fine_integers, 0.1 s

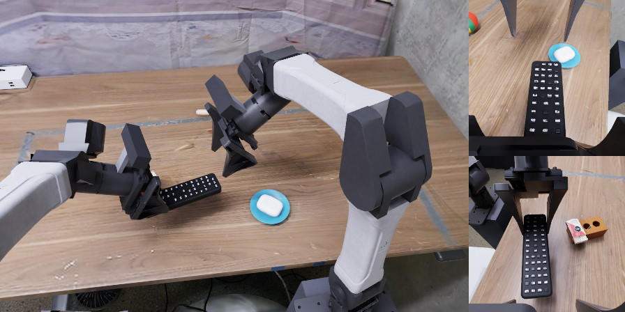R 301 -45 151, -17 77 -62, 98 18 -4, 74. L 250 96 104, 16 -78 -60, -96 -26 8, 49. Camera -128 2 699, 62 -11 -78, -16 -99 1
30120,-4540,15102,-15124,-17821,-6847,7400,24966,9621,10369,19160,-13991,8807,4865

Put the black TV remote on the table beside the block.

29731,-2802,15905,-14057,-17978,-6952,7358,26449,8807,11367,18951,-14343,9592,544
